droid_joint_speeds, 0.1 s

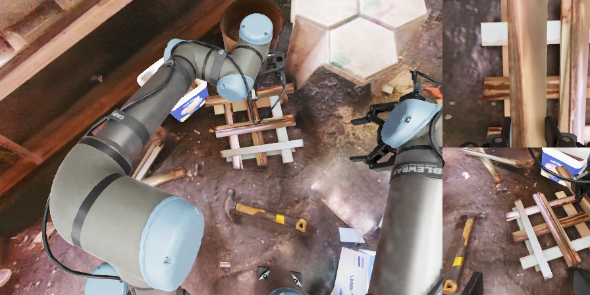R joints -107 -89 -99 -95 127 -110, 420 -332 318, 2 64 -77, 100 -4 0, 88. L joints -105 -121 -81 -68 91 59, 624 -75 130, 0 -1 -100, -96 -26 0, 35. Camera 204 -85 914, 27 10 -96, 13 -99 -7

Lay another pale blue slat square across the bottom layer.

[0.00, 0.00, 0.00, 0.00, 0.00, 0.00, 0.00, 0.02, -0.18, -0.27, 0.45, -0.02, 0.01, 1.00]
